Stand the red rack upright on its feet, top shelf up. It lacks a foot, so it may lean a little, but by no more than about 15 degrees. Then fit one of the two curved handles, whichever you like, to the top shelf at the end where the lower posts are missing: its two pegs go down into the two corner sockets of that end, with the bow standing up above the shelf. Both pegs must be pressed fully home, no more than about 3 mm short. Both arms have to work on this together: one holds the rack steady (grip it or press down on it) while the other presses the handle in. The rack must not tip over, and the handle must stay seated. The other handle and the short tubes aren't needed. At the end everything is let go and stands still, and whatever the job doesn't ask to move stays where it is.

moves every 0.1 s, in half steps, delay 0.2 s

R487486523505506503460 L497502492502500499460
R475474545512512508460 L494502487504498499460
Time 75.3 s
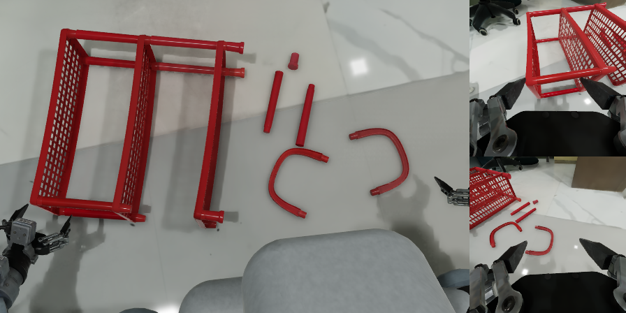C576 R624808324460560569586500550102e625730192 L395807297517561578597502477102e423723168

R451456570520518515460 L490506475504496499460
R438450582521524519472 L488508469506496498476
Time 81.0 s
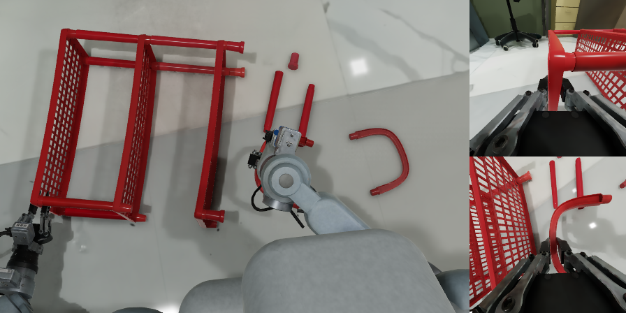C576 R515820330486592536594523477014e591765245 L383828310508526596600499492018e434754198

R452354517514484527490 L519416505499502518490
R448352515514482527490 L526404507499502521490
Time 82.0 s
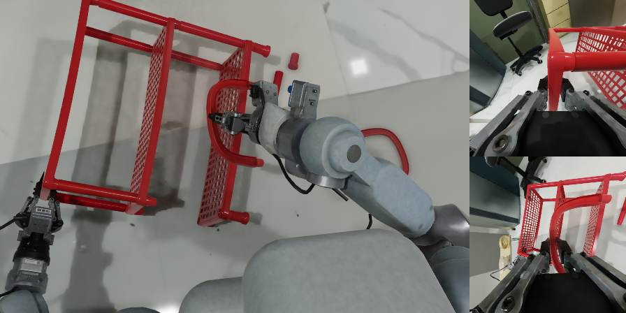C576 R488749334435565540574566514014e598756273 L401783312499527596591540489018e450739168

R441360480514478524490e492456580 L587392497511514540490e508442453
R438364470513476526490e502446583 L585394494512516541490e496432452
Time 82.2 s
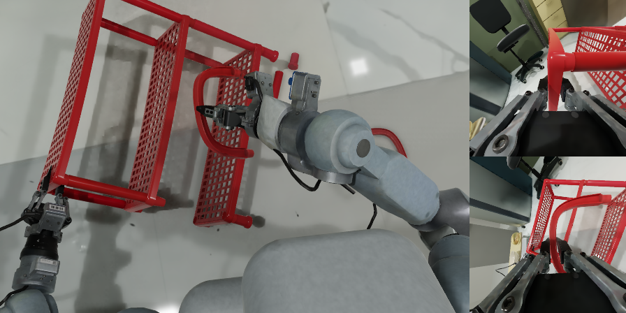C576 R482735333427557537567571523014e598753281 L409772313500525597584553487018e452735163

R436378451509470524490 L586412486513520538490
R430388438504468525490 L582424478514522537490
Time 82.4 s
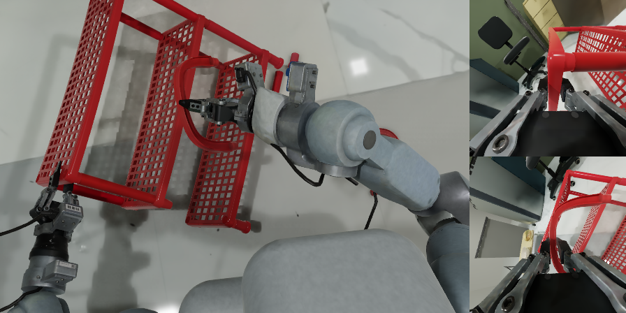C576 R475721330419548533557576531014e596749288 L416762312500521598574565486018e454729159

R425404424497464525490e475460555 L565440463514522537490e503430462
R424418410490462523490e481454556 L555448454516522536490e492420461
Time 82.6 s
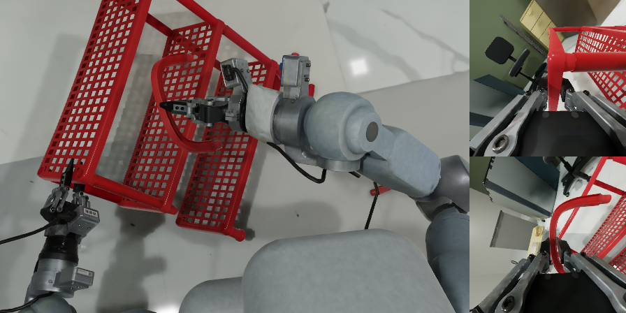C576 R468709324412540524547579539014e594745295 L425754311505517598563576484018e454724155

R425450402484460515490 L546468436516524533490
R419466388477456516490 L534482424516524530490
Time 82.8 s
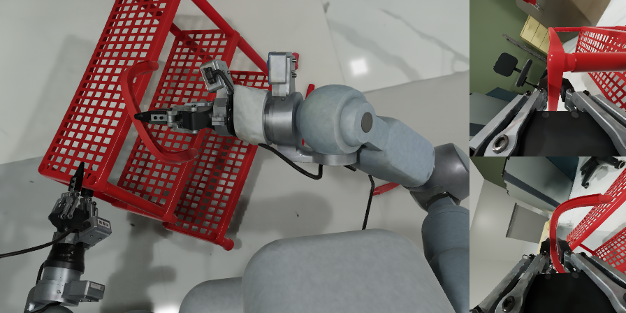C576 R460699314406532510533584542014e591742300 L431748307510512599550585484018e456718151

R415496389466456512490e452492517 L509504411517520528490e495436478
R412520391459458507490e457492514 L494518405519518524490e423396480
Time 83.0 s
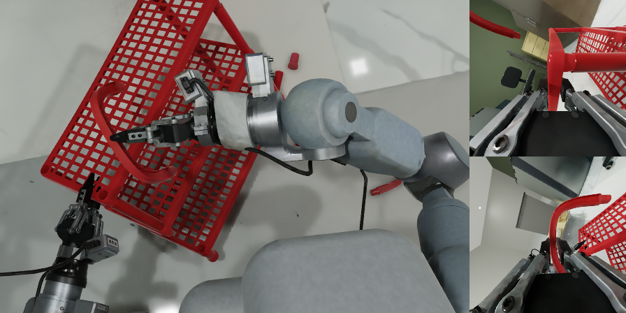C576 R452694303404526493521589541014e587739303 L436745300519508598537592485018e457712148

R405556415455466498490 L488534410513518513490
R398574425452470494490 L485540420509516508490
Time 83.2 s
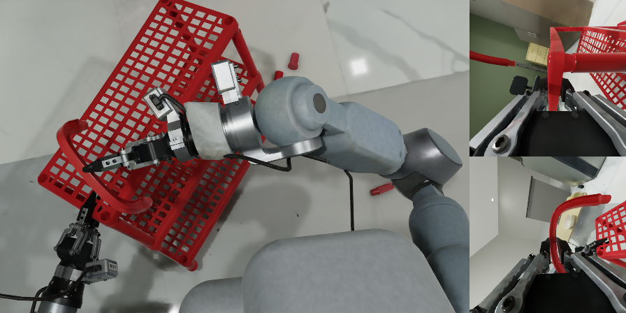C576 R443693291405519474511594531014e581739304 L437744291525502597526596491018e456705146

R406584455460482491490e448506495 L482536438508510507490e448468508
R416582475467490490490e463490509 L483530452505506503490e453476509
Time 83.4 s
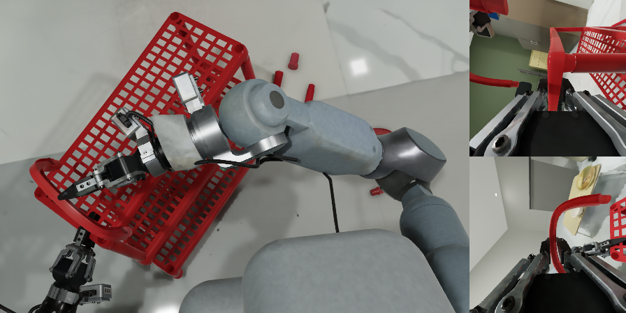C576 R434698282409514460508598517014e574740303 L436747283532498595520598495018e448698146

R436568484481494492490 L490522467504504502490
R451554483491496495490 L493516478501504502490
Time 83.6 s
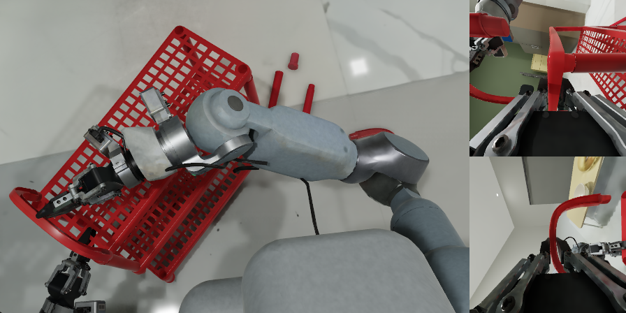C576 R424706277412510453510599503014e569741302 L434750277535496594517598498018e443695147

R470530488e491482517 L497508490e452468513
R484518492496500498490e504472528 L500502497e441458516
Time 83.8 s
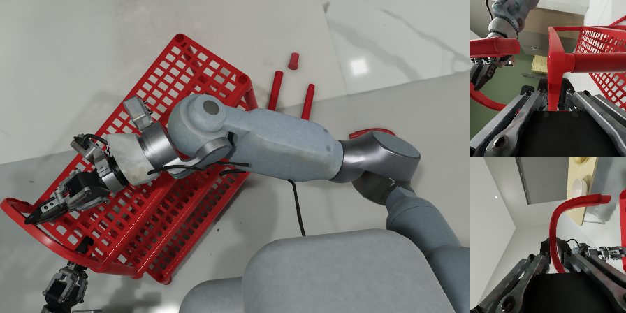C576 R418713276413510451512599498014e566741303 L433752274536495593516599499018e440694147

R494510499 L503504495
R499504498 L506504495
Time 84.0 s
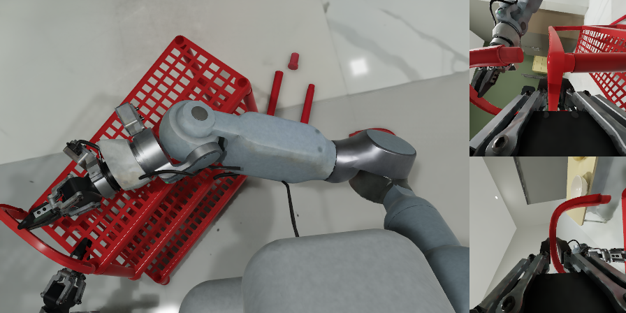C576 R416715274414509451513599496014e565740304 L432752274536495593516599500018e436692149

L505504496
L505504496
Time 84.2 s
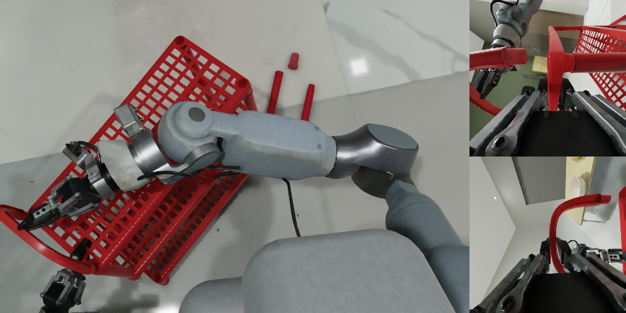C576 R415716274414510451514599496014e565738305 L432752274536495593516599499018e434690149

L503504498
L503502498
L503502498
L502502499
hold
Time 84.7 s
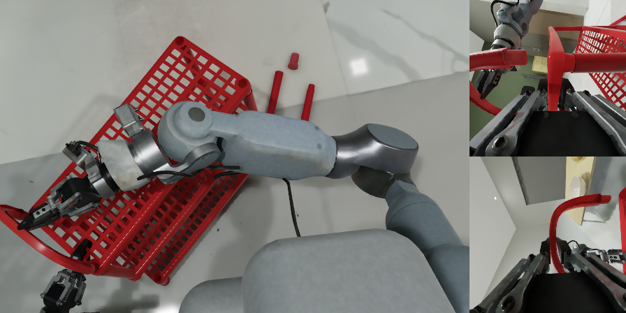C576 R415716274414510451514599496014e565738305 L432752273536495593516599499018e433689149

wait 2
R505510506500506503490
R510522513501512504490
R509528505500508503490e531500501
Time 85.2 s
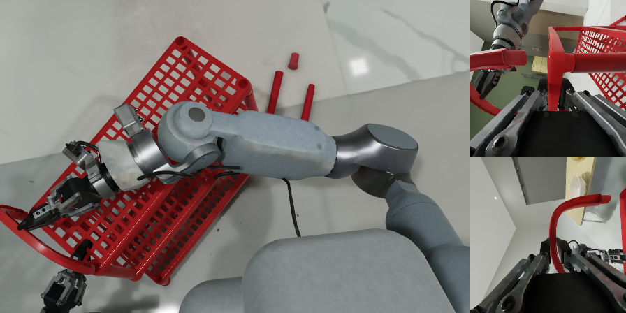C576 R415716275413509451513599496014e566738305 L432752273537495593516599499018e433689149

R505522496e520484515
R503522498
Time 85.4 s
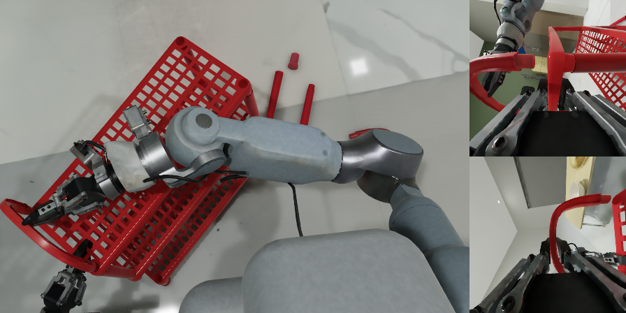C576 R416718276411508455511599496014e569740304 L432752273537495593516599499018e433689149

R502522499
R503520500
